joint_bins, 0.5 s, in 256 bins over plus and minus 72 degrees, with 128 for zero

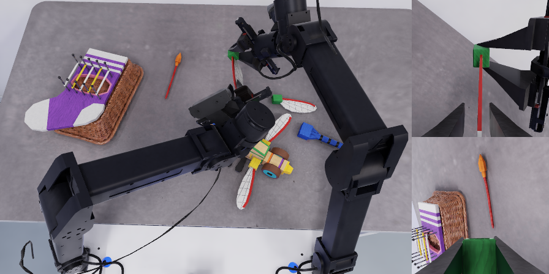R joints 15 118 113 -46 -32 52, 489 -75 200, 36 64 -67, -28 -62 -74, 24. L joints -62 112 88 -6 -54 -64, 379 -73 215, 95 -4 -32, 17 -79 59, 18. Camera -12 -14 824, 39 1 -92, 3 -100 0

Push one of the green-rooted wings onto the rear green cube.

128 128 128 128 128 128 25 132 132 130 133 132 132 49
